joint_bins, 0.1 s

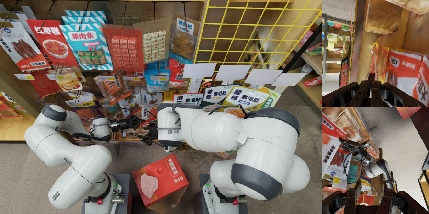R joints -4 -9 63 -154 146 157 31, 263 107 712, 26 70 -66, -94 34 0, 50. L joints -127 -89 147 -105 -52 122 -21, 470 130 450, 23 -97 1, 96 23 -16, 2. Camera -152 18 1682, 51 -1 -86, 0 -100 1

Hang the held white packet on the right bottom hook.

128 128 128 128 128 128 128 144 128 126 128 128 123 127 136 0
